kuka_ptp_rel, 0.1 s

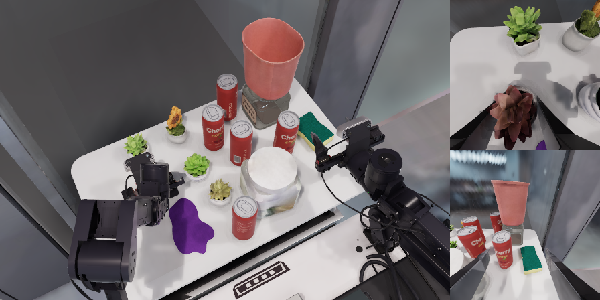R joints 7 2 0 -3 10 -2, 244 -304 186, 99 -7 -14, -6 -100 6, 87. L joints -30 108 48 10 -21 -20, 390 128 26, 63 -3 -77, -6 -100 -1, 61. Camera -153 191 1035, 47 -25 -85, -47 -88 0

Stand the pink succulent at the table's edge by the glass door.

L: PTP_REL {A1 0.95, A2 -0.74, A3 0.89, A4 -1.50, A5 0.65, A6 0.78}
L: GRIP(19.7)
